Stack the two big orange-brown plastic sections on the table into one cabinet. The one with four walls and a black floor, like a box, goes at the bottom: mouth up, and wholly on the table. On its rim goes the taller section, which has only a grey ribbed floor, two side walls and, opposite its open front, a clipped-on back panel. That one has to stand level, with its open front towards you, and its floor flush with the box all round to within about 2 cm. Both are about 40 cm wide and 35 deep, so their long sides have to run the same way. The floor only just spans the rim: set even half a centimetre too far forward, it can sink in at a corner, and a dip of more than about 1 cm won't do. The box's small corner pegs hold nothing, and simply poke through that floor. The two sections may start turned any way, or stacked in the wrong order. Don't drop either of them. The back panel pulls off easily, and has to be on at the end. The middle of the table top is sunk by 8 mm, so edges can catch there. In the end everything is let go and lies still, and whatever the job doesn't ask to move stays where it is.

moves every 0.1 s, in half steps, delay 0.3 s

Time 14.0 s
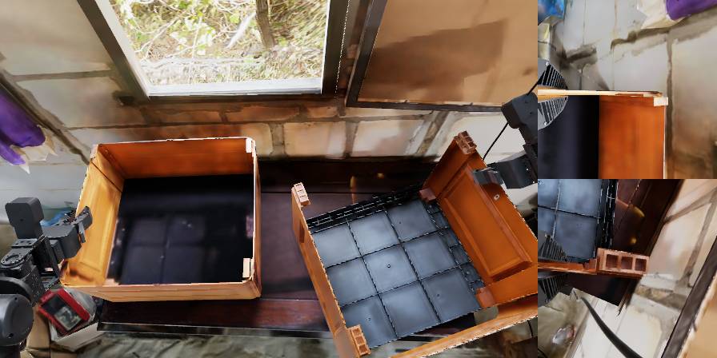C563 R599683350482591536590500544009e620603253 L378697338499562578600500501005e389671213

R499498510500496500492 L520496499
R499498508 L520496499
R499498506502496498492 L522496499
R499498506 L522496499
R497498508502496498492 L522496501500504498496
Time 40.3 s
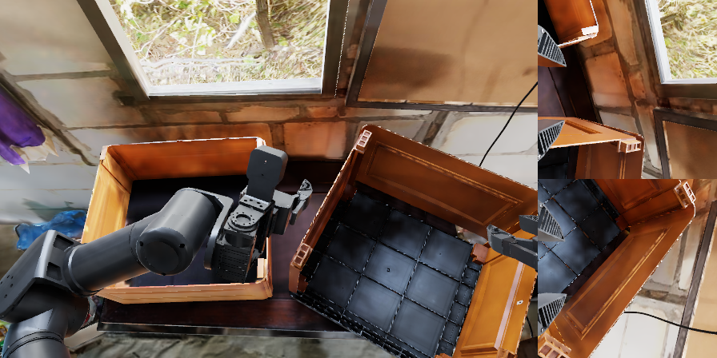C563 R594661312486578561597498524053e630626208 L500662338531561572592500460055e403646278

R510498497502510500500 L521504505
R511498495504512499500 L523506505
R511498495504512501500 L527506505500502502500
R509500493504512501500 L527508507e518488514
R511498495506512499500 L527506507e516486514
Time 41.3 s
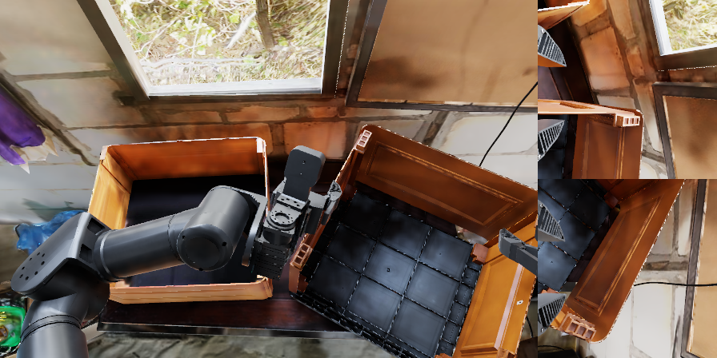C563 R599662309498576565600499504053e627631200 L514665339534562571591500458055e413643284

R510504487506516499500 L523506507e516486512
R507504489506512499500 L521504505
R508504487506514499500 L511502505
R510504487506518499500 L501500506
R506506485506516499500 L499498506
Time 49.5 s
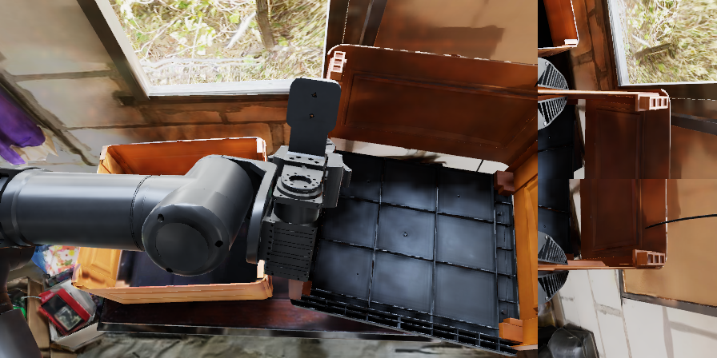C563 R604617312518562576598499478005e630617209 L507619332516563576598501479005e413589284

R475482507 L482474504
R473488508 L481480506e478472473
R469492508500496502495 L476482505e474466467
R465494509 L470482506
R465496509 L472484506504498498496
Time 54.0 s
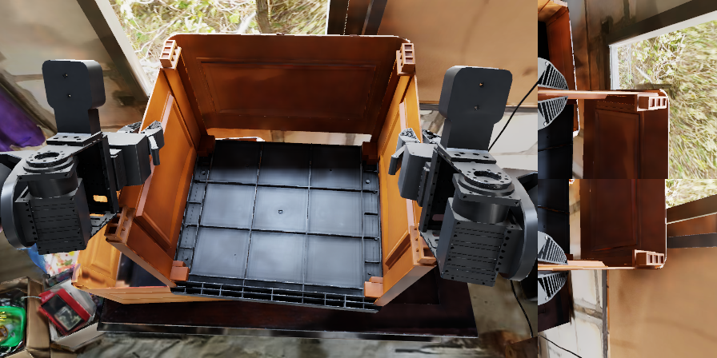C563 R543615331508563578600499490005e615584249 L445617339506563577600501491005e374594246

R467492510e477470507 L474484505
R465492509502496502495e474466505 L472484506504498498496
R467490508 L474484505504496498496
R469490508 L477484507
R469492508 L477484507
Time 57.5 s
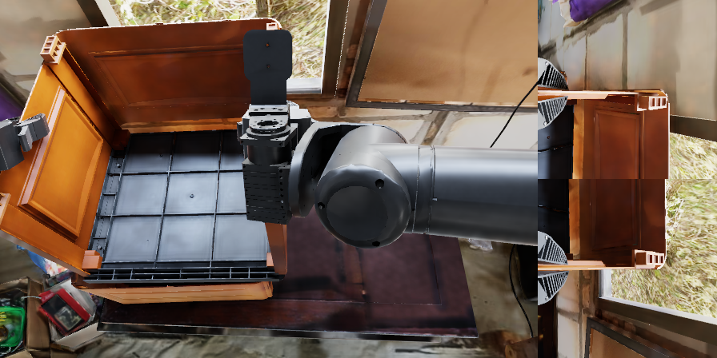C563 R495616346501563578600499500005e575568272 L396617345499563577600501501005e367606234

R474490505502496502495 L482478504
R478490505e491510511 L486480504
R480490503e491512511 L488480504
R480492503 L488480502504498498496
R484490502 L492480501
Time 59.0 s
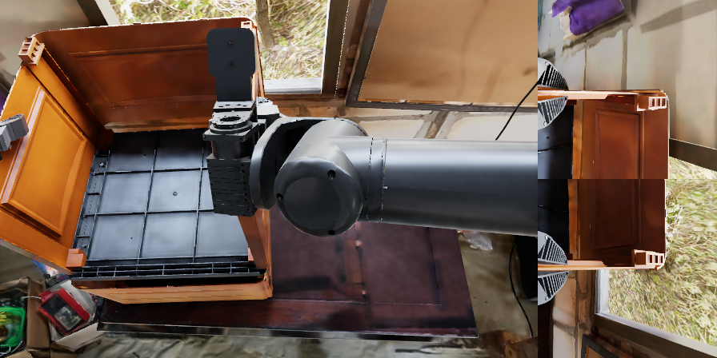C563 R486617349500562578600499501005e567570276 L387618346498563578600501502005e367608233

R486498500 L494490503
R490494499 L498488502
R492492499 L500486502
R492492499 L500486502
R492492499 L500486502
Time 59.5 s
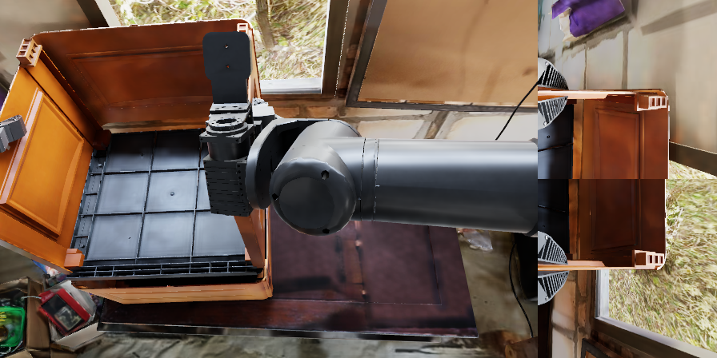C563 R484618349499562578600499502005e566572277 L386619346498563578600501502005e367608232

R494492499 L501484504
R494492499 L501484504
R494492499 L501484504
R494492499 L502484502
R494500499 L500494500
R494510499 L500504498
R494516497 L502510498504498498496
R496514499 L504506499
R496512499 L504504499
R496512499 L504504499
R498514498 L504508498
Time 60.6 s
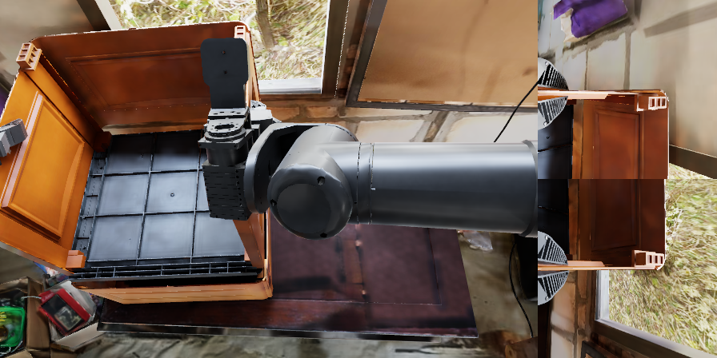C563 R483620349498562579600499503005e566573278 L385622345497562578600500503005e366611230

R498512498500498500496 L504506499
R498510500 L504504499
R498506500 L504500499
R498506500 L504500501
R498508500 L504500501
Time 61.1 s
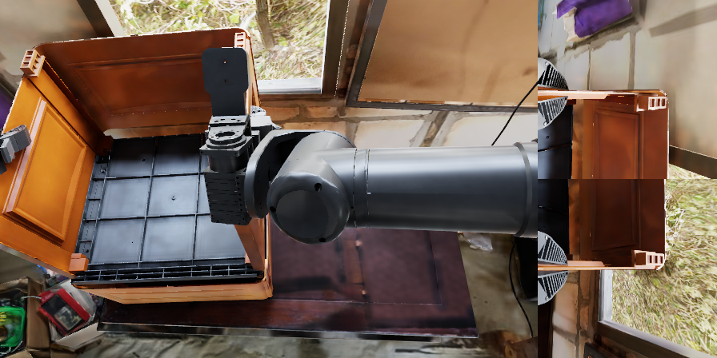C563 R483623349498562579600499503005e566574278 L385625345497562578600500503005e366613229

R498510500 L504502501
R498512498 L504504501
R498510498 L504504501
R498510500 L504502501
R496510501 L504502501
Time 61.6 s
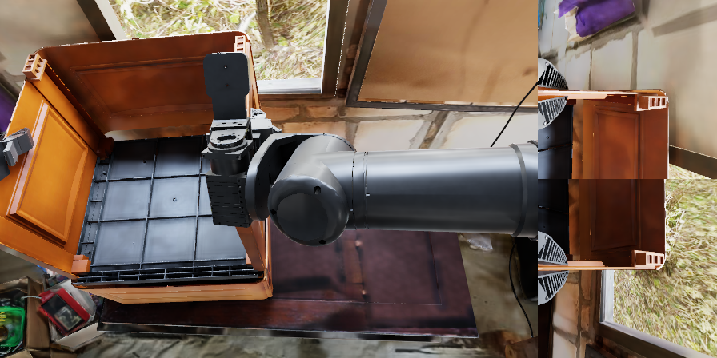C563 R483625349498562579600499503005e566574279 L385627345497562578600500503005e366614228

R498512498 L504504501
R498514498 L504508501
R498512498 L504508499
R498510498 L504506499
R498508496 L504506499
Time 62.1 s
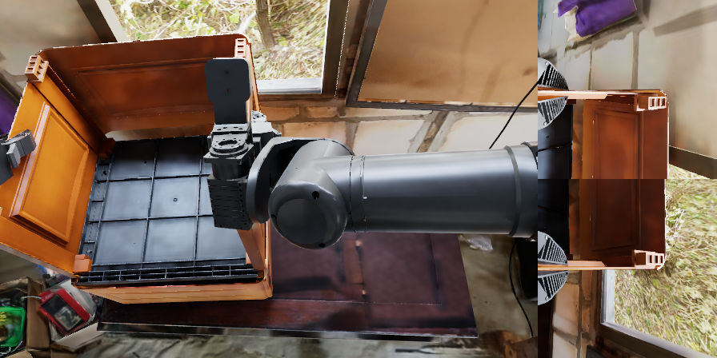C563 R483626349498561579600499503005e566575279 L385628345497561579600500504005e366615228

R498508496 L504506499
R498508496 L504504499
R498508496 L504504499
R498508496 L504504499
R498508498 L504504499
R498508498 L504504499
R498508498498498500535 L504504499498500500536
R498508496498498500535 L504504499498500500536
R500506498498500500530 L500506500498500500529
R504506499498500500513 L498508498500498500512
R504506499498502500505 L498508498
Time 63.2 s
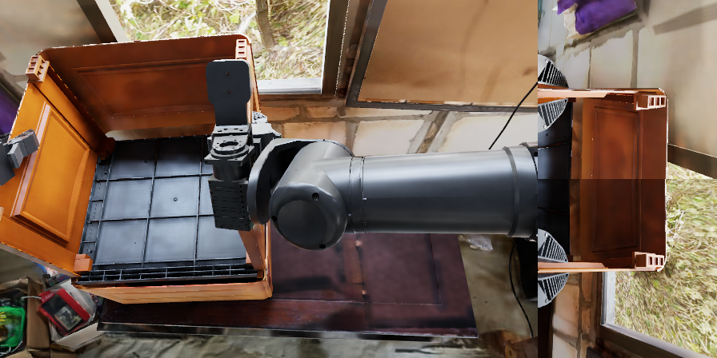C563 R482627349497561579600500504018e566575279 L386628345498561579600500503019e366615227

R504506499 L498508496
R504508499 L498508496
R506508501 L498508496
R505472495498502498509 L497472490498500502509
R506438487498502498509 L496438484498500502509
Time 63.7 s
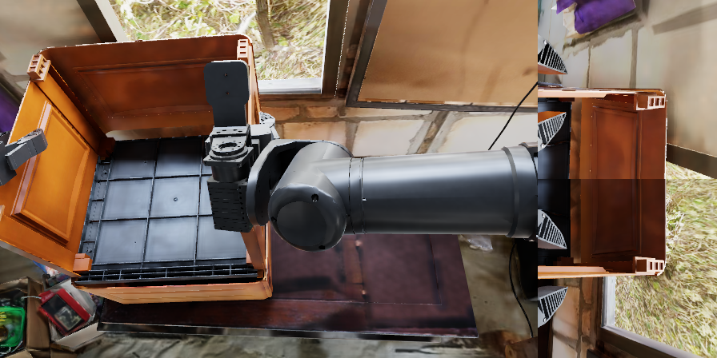C563 R482627349496561579600500505039e566575279 L386628345497561580600499504040e366615228

R503404473502502502514 L494404472500500502514
R503400461500502502510 L493400459500500500509
R502420455500500500507 L492416455502498500506
R503440457 L492440455
R503476473 L495474474
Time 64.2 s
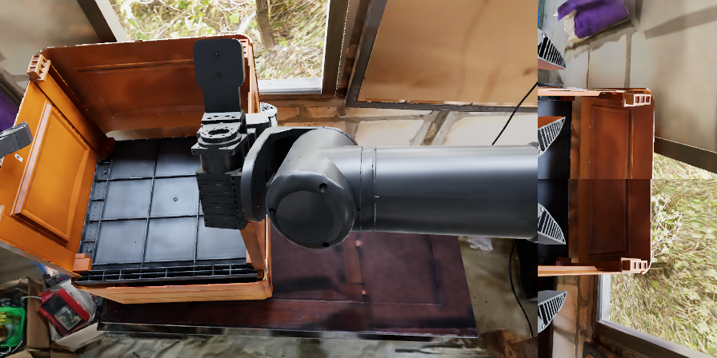C563 R482612343497562579600499504052e566570275 L386613339498562578600500503053e366610230

R503494492 L495492493
R506506499 L496504499
R506506501 L496504499
R504506501 L498504498
R504506501 L498504498
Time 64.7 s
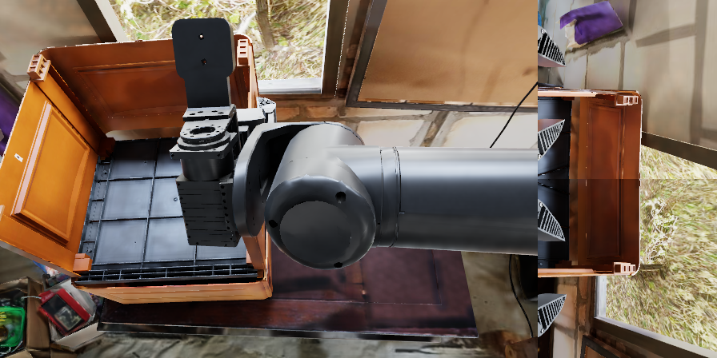C563 R482603338497561579600500505054e567565272 L385605334497561579600499504055e367608230

R504504501 L498504498
R504504501 L498504498
R504506501 L498504498
R504506501 L498504498
R504504501
R504504501
R504506501
R504506501
R504504501
R504504501
R504506501
R504506501
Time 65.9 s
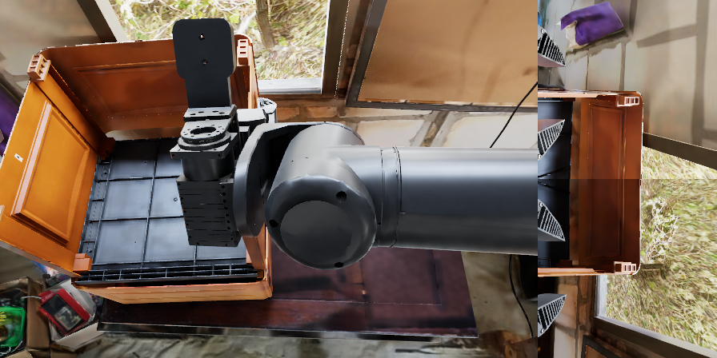C563 R482603338497561579600500505054e567565272 L385605334497561579600500504055e367608230

R504504501
R504504501
R504506501
R504506501
R504504501
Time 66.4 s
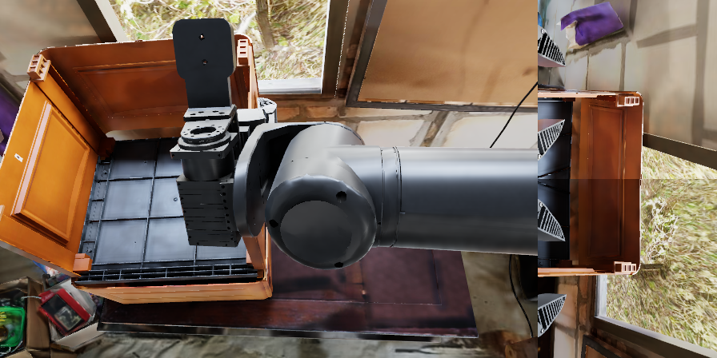C563 R482603338497561579600500505054e567565272 L385605334497561579600500504055e367608230

R504504501
R504506501
R504506501
R504504501
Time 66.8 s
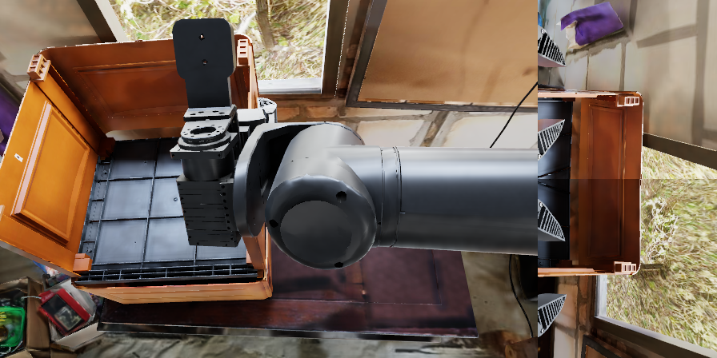C563 R482603338497561579600500505054e567565272 L385605334497561579600500504055e367608230

R504504501
R504506501
R504506501
R504504501
R504504501
R504506501
R504506501
R504504501
done
